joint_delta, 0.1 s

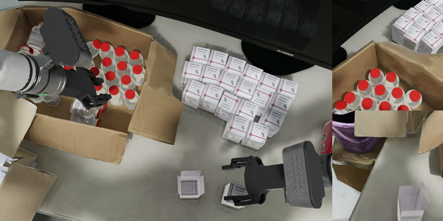R joints 7 103 -88 -94 -102 -92 102, 243 -110 117, 1 72 -70, 100 -2 0, 53. L joints -47 -95 84 69 119 92 -133, 436 144 166, 18 -43 -88, -92 -40 0, 32. Camera 164 24 882, 30 -1 -96, -5 -100 0

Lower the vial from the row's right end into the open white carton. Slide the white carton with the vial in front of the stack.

R500550455531448548480501 L488467520456523454514499
